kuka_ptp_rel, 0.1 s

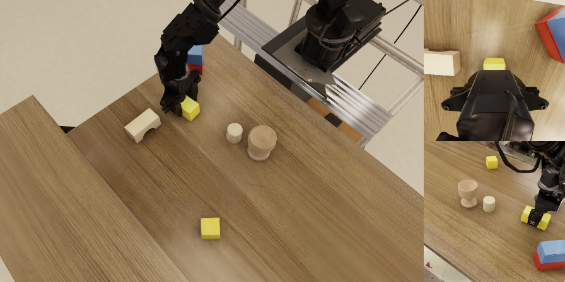R joints -18 21 21 4 48 61, 308 -98 22, -2 1 -100, -99 -13 2, 29. Camera 510 198 546, -32 -33 -89, -73 68 0

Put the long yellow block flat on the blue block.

PTP_REL {A1 -1.15, A2 -2.03, A3 0.54, A4 -0.11, A5 2.30, A6 -3.11}
GRIP(0.0)
